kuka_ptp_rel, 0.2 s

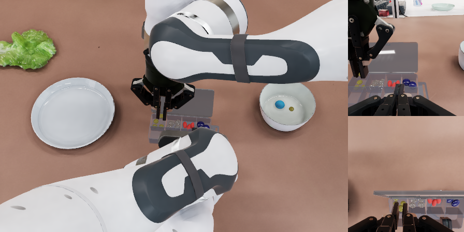R joints 26 68 37 -55 -24 112 58, 490 59 44, -17 8 -98, -7 -100 -7, 10. L joints -96 53 37 -106 80 152 -146, 447 -14 31, 87 -4 -50, -5 -100 0, 1. Camera -3 -6 854, 51 4 -86, 5 -100 -2

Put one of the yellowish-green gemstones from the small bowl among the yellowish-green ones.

R: PTP_REL {A1 0.11, A2 0.30, A3 -0.26, A4 -0.02, A5 0.05, A6 0.35, A7 -0.08}
R: GRIP(0.1)
L: GRIP(0.0)
